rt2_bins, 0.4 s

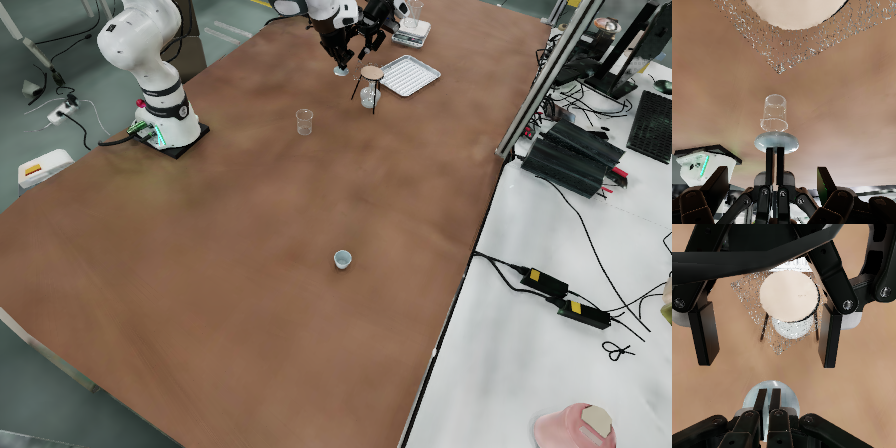R 390 -130 202, 13 40 -91, 96 -28 1, 7. L 402 -96 234, -21 -69 -69, 96 -29 -1, 76. Camera 858 -1137 869, -22 53 -82, 88 47 7

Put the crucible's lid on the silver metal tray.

0 128 128 128 128 128 128 255 129 128 128 128 128 129 36
